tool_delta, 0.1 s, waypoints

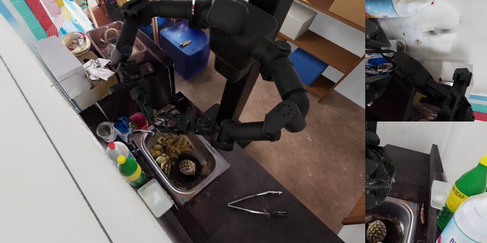R -152 824 491, 40 51 -76, -52 81 27, 8. L -123 841 487, -96 18 23, 23 -4 97, 49. Camera 1188, 0 87 50, 100 0 0

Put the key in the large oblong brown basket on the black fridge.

R500500500500500500492 L500500501500500500505
